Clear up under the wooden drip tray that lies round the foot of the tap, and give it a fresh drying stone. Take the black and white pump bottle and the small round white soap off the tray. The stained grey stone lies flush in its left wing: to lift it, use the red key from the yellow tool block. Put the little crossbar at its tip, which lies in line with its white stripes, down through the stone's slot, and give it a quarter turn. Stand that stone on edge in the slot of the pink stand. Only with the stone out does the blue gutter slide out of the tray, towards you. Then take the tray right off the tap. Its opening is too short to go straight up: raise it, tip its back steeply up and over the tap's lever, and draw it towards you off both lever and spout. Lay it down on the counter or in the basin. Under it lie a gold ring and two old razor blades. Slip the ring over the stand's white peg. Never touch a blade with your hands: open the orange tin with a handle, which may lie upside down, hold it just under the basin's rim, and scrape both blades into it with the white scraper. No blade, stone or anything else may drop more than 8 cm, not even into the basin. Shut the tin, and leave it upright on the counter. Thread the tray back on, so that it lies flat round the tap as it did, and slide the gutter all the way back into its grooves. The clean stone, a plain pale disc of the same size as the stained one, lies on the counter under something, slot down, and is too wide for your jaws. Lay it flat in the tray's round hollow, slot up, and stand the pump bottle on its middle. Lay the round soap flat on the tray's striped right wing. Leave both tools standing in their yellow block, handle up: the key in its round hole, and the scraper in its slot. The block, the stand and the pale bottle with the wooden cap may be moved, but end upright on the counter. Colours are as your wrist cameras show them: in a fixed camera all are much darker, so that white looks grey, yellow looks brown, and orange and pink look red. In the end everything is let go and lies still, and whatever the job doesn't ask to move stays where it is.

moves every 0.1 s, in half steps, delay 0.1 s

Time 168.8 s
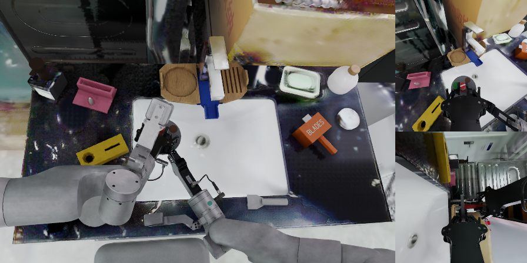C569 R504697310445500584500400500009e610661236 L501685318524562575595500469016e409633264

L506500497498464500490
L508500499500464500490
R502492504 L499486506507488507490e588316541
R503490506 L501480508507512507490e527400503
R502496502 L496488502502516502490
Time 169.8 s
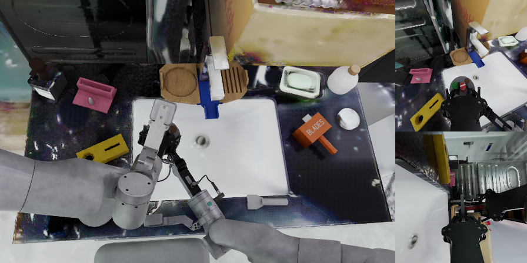C569 R504696309445499583501400499009e610661236 L502684318523563574596500471016e418606270

R502504502 L496496502502518500490
R504504501 L497496506500518500490
R504504501 L497496504500520500490
R504504501 L496496501500520500490
R504504501 L494496503500518500490
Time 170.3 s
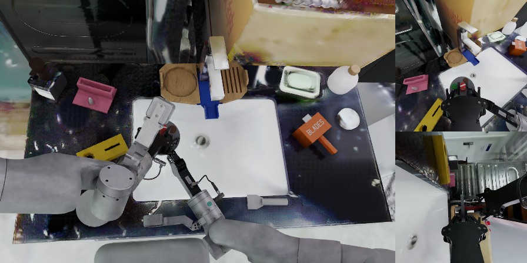C569 R504696309445499583501400499009e610661236 L502684317536563569588500453016e411602266

R504506501 L497496506502518500490
R504506503 L497496504502518500490
R504506503 L496496501500518500490
R504506501 L494492503500494500490e492514499
R506506503 L495490505500470500490e516524518
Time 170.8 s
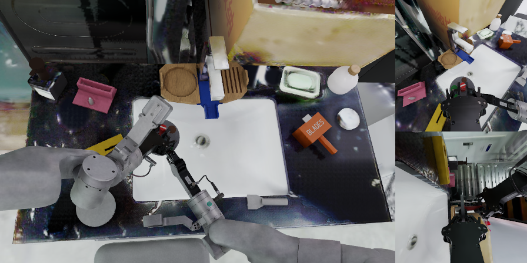C569 R503696309445499583501400499009e610661236 L502684317543563564583501444016e408601263

R506506503 L502488504500462498490
R506508503 L504486503502462498490
R508510503 L506488501502478498490
R508512503 L506490501
R501484504 L494510499
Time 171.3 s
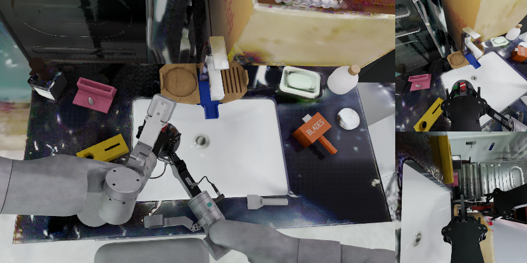C569 R504699309445503584499400502009e610661236 L503680318528561574593500464016e413604267

R499482504506500503492 L494510497
R501484504506500503492 L494510497
R501484504 L494512497
R499482506 L494512497
R499482506 L494512497
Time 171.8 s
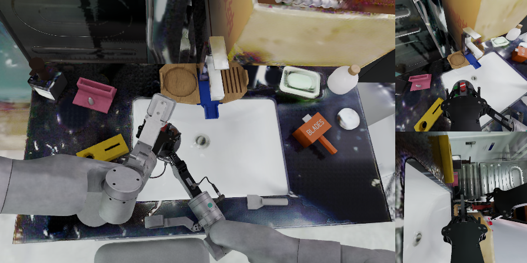C569 R505699309445502583499400502009e610661235 L503680319528561574593500464016e413604267

R499482506 L494510497
R499482506 L493510495
R499482506 L496508497
R498486502 L496508497
R498490502 L496508497
R498492502 L496508497
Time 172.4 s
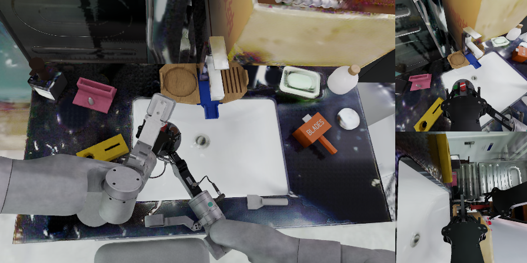C569 R505698309445500584500400500009e610661236 L502680319528561574594500465016e413604267

R498494502 L496510497
R498494500 L496508497
R498494500 L496504499
R500494502
R500494502
R500494500
R500494500
R500494502
R500496502
R500496502
R500494502 L484490500500508500490
R500494502 L466476502500514500490
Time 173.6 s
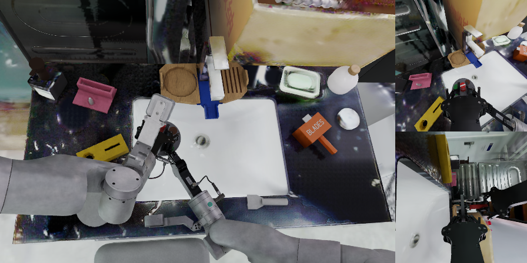C569 R504698309445500584500400500009e610660235 L501681318529563572593500462016e410604264

R511492511491500505492 L441478512502518500490
R523488521479498509492 L431490511502522500490
R527482525479498509492 L427500509500520500490
R530480526481498510492 L428498507500520500490e424516423
R530482526477498513492 L426500507500522500490e425526417
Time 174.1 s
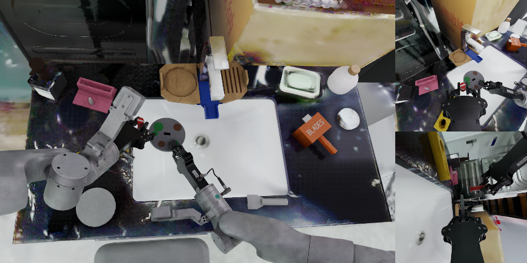C569 R508697313443510582508402517009e614655234 L486679319544563565582501443016e392602249

R530482526481500510492 L429502509500518498490
R527482525481498508492 L429506499500518500490
R527484525477496509492 L428508491502522500490
R528480529481498510492 L428510491502520500490e461536428
R524480527483500510492 L432514484500518500490e467542432
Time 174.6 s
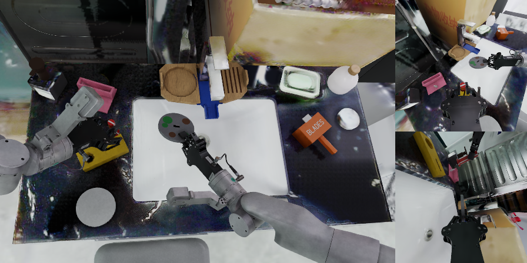C569 R515694318440521577517409538009e619647233 L470681317557562554568501427016e380608231

R522484527479498509492 L436518474500518498490
R522484527479498509492 L436520470500518500490
R518482530481500508492 L437522468500518500490
R510484529479500509492 L439520467500518500490
R508482529479498509492 L441522465500518500490
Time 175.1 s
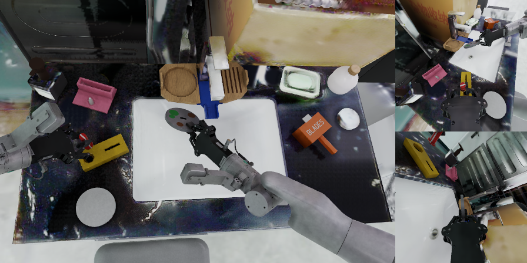C569 R518693324436532570524422557009e621642233 L455686307566562542553500415016e374614217

R498482531479498509492 L441522465500518500490e493526459
R490482534479500507492 L439522465500518500490e495524464
R480482531479498507492 L441524463500518500490
R460482533477498507492e474528536 L463514480500510500490
R442482538474498505492e460538549 L486506498
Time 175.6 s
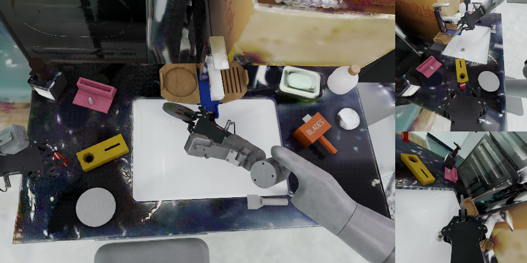C569 R515691331433543560527438574009e617643239 L442691299572562531540500408016e373618209

R439482530479498507492
R437484528480498504492
R433486529478498503492
R425480532476498505492
R454482522486500504492
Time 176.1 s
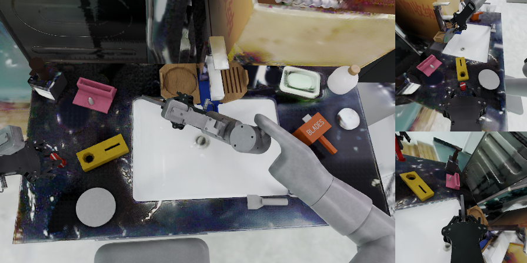C569 R499689337431554548527458586009e606649252 L442691299572562531539500408016e373618209

R454484522488498503492
R443490525480498503492
R427484529476498503492
R452486518486498504492e452508534
R452486518486498504492e449508531
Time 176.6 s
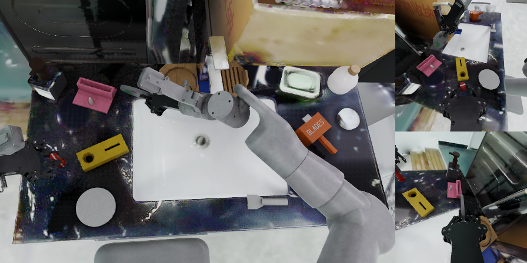C569 R486687342428558539527472592009e593651264 L442691299572562531539500408016e373618209

R442494523478500503492
R431488525478498503492
R452484518486498502492
R462488515488500502492
R466494514488500502492
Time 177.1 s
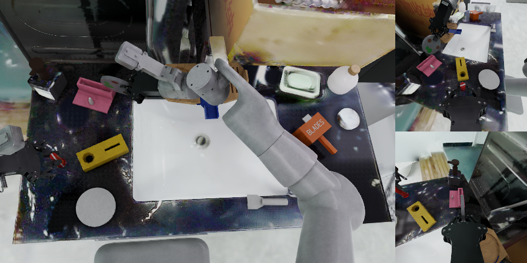C569 R475686347428563529527488595009e580650272 L442691299572562531539500408016e373618209

R465492512490498501492
R471492512492498501492
R477494509492500501492
R483496506494500501492
R485496506496500501492
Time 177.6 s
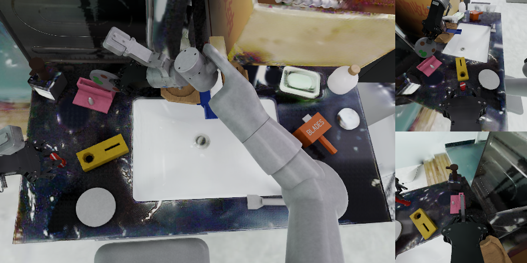C569 R469685350427564523526496596009e572647275 L442691299572562531539500408016e373618209

R487496506496500501492
R484494504494500501492
R486496504
R488496503496498501492
R494496501
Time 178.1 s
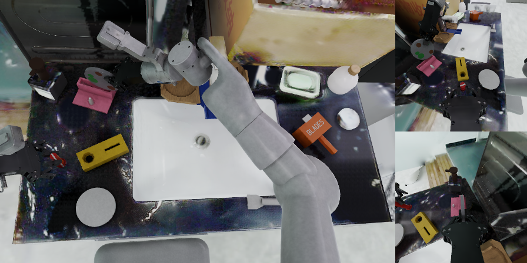C569 R466685351426565520526500597009e568646277 L442691299572562531539500408016e373618209

R498494502
hold
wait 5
R479506507
R459512513
R465508507
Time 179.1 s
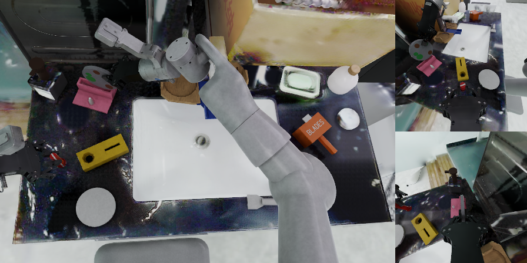C569 R462686352426564520526500597009e564645278 L442691299572562531539500408016e373618209

R478508503
R483516506
R487518506
R495514505
R500512498
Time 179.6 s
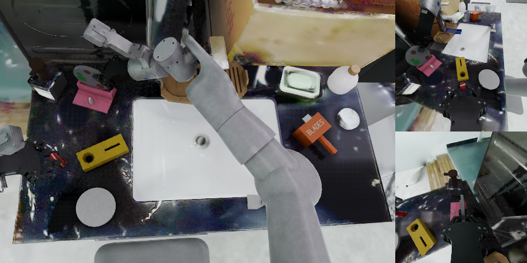C569 R458689354426564520526500597009e558645278 L442691299572562531539500408016e373618209

R497512492
R499518494
R502522500
R502520502
R500518500
